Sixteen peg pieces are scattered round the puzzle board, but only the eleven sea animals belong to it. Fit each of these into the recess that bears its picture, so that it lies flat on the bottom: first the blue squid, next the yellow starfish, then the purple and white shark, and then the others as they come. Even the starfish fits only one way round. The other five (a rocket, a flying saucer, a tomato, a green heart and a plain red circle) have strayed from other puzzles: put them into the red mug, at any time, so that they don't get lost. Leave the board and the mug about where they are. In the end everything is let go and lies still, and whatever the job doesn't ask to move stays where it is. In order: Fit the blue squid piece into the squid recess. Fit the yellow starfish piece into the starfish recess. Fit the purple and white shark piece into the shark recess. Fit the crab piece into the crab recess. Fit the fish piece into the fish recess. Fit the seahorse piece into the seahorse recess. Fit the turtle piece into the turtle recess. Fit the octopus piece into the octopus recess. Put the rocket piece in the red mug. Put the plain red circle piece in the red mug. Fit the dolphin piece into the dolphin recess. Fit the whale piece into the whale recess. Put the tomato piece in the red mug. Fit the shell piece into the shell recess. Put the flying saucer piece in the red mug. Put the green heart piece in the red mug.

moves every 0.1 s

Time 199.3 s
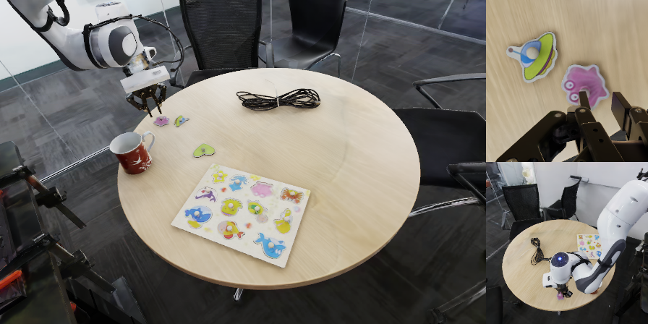C547 R410639441502600500412502453030e393495356

R507510512500494502500
R505501508499496502500
R503496505499497502500
R502495503499497502500
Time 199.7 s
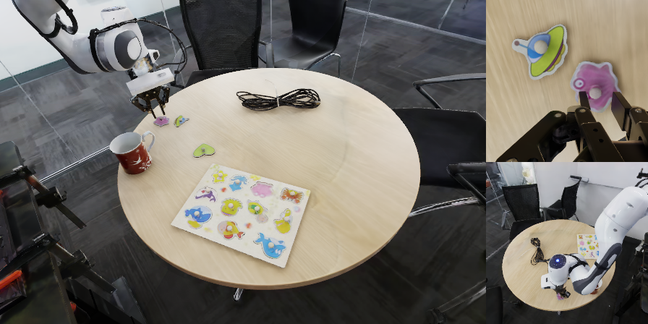C547 R411643444502600501413502450030e394500357

R501496502499498502500
R500496500499498502500
R501497501499498502500
hold
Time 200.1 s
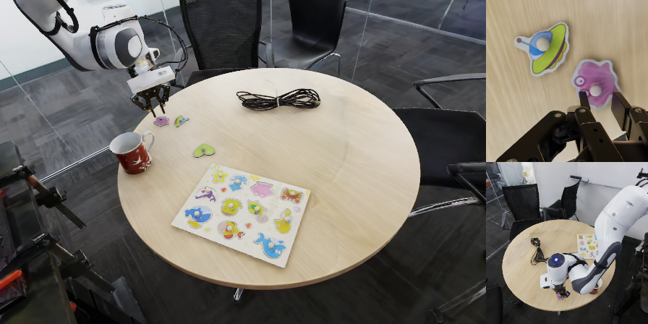C547 R412641444501600500414501449030e394500357

hold
hold
R498501500
R498501500
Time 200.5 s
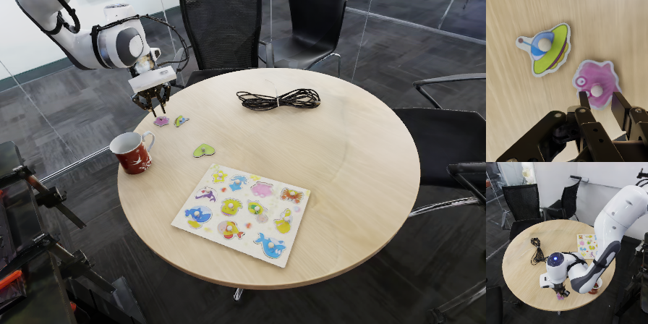C547 R412642444500600500414500448030e395500356

hold
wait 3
R500504500
R500508499
R500512499
